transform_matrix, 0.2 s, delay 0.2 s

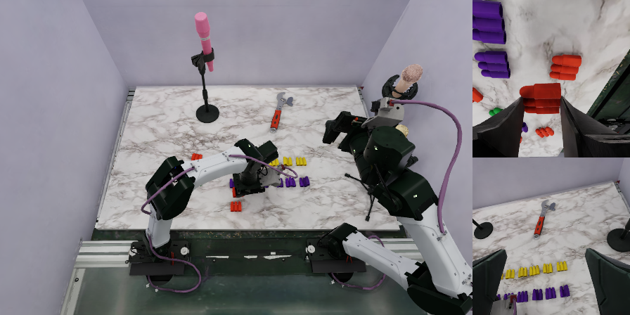R 242 -251 403, 99 -4 -15, -7 -98 -18, 87. L 197 26 77, -1 -7 -100, -99 -12 2, 36. Camera -174 46 947, 51 -1 -86, -1 -100 0
right matrix: 0.142 -0.069 0.987 0.242 -0.189 -0.981 -0.042 -0.251 0.972 -0.180 -0.152 0.403; gripper: 0.087
left matrix: 0.119 -0.993 -0.012 0.197 -0.991 -0.118 -0.067 0.026 0.065 0.020 -0.998 0.077; gripper: 0.036

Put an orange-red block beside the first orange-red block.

right matrix: 0.141 -0.070 0.988 0.242 -0.189 -0.981 -0.042 -0.251 0.972 -0.181 -0.151 0.403
left matrix: 0.000 -1.000 -0.003 0.168 -0.997 0.000 -0.081 -0.016 0.081 0.003 -0.997 0.060; gripper: 0.021
